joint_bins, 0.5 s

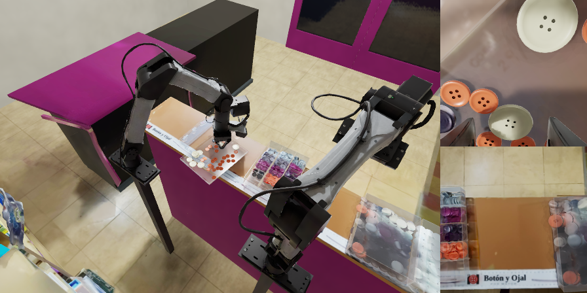R joints -14 77 98 -83 -7 -12, 277 -357 323, 49 0 -87, 0 -100 0, 98. L joints -36 115 76 -51 0 12, 293 103 22, 0 1 -100, -74 -67 -1, 45. Camera -280 -312 827, 52 38 -76, 60 -80 0

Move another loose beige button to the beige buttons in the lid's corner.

128 128 128 128 128 128 255 128 135 128 128 129 128 119
